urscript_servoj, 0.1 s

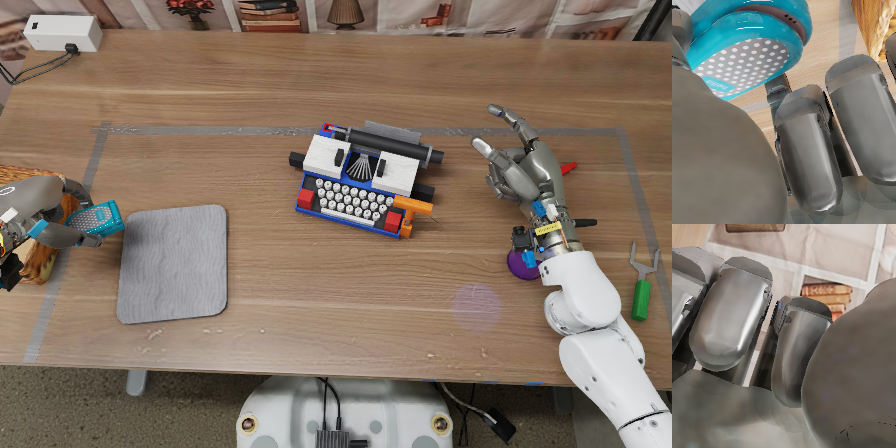R joints -56 -34 -19 -84 38 19 0, 624 -195 180, 45 89 7, -84 39 38, 95, tips -78 -111 229, -76 -226 228, -30 -138 134, -6 -138 134, 8 -149 123. L joints 79 58 -8 -118 29 24 -25, 502 403 108, 5 -11 -99, 86 52 -1, 47, tips -69 138 222, -70 198 223, -35 150 122, -17 156 123, 5 158 114. Camera 182 13 778, 44 1 -90, 1 -100 -1
servoj([-0.9852, -0.5959, -0.3248, -1.4717, 0.6633, 0.3286, -0.0020]) # right
rq_move(0) # right
set_thumb([-0.078, -0.111, 0.229]) # right
set_index([-0.076, -0.226, 0.228]) # right
set_middle([-0.030, -0.138, 0.134]) # right
set_ring([-0.006, -0.138, 0.134]) # right
set_little([0.008, -0.149, 0.123]) # right
servoj([1.3718, 1.0183, -0.1450, -2.0542, 0.5034, 0.4182, -0.4343]) # left
rq_move(128) # left
set_thumb([-0.069, 0.138, 0.222]) # left
set_index([-0.070, 0.198, 0.223]) # left
set_middle([-0.035, 0.150, 0.122]) # left
set_ring([-0.017, 0.156, 0.123]) # left
set_little([0.005, 0.158, 0.114]) # left

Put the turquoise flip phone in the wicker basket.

servoj([1.3198, 1.0528, -0.1479, -1.9428, 0.4799, 0.3404, -0.4410]) # left
rq_move(166) # left
set_thumb([-0.069, 0.137, 0.222]) # left
